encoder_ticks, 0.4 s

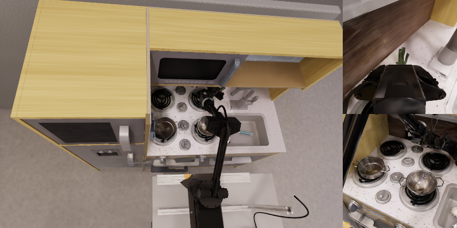R joints -3 46 -3 -90 37 123, 475 -127 128, 52 -66 -55, -79 -62 0, 48. Camera -1 250 1005, 37 -14 -92, -5 -99 13
2014,2576,2016,1022,2466,3451,48

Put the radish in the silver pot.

1979,2630,1935,1042,2429,3401,48
